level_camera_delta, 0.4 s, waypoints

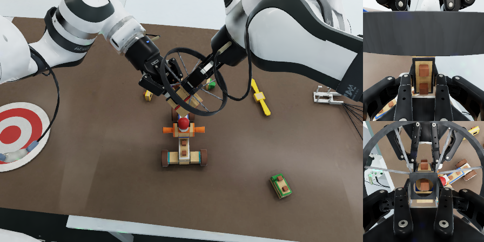R 23 535 405, -54 84 -4, 50 36 79, 41. L -7 585 402, 66 41 -63, -51 -37 -78, 32. Camera 859, -1 87 49, 100 1 0

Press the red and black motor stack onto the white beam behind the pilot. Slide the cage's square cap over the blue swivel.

R500500500500500500460 L507490499500500500468
